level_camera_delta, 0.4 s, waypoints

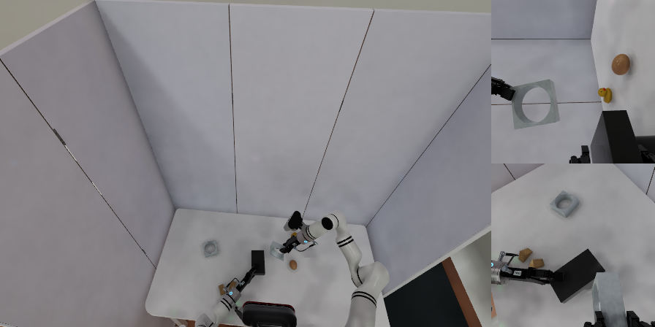R 183 1112 478, -44 90 7, 53 19 83, 29. L 57 1259 433, 65 6 76, -4 100 -4, 55. Camera 1353, 0 74 67, 100 -1 0

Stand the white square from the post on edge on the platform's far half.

R502495514513471505471 L500501500500500500501
